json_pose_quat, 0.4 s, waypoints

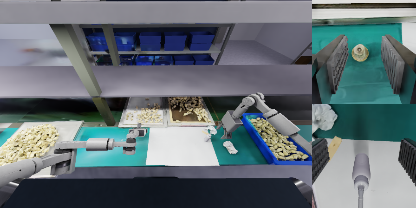R 429 -461 121, -1 -1 -100, -100 -1 1, 68. L 488 115 65, 57 -2 -82, -3 -100 1, 33. Base. Camera 59 1 818, 69 0 -73, 0 -100 0
{"right": {"position": [0.429, -0.461, 0.121], "rotation": [0.005, 0.712, -0.702, 0.001], "gripper": 0.068}, "left": {"position": [0.488, 0.115, 0.065], "rotation": [0.007, 0.955, -0.011, 0.298], "gripper": 0.033}, "base": [0.000, 0.000, 0.000]}

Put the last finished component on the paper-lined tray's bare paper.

{"right": {"position": [0.429, -0.462, 0.121], "gripper": 0.070}, "left": {"position": [0.498, 0.120, 0.048], "rotation": [0.005, 0.954, -0.011, 0.300], "gripper": 0.039}}
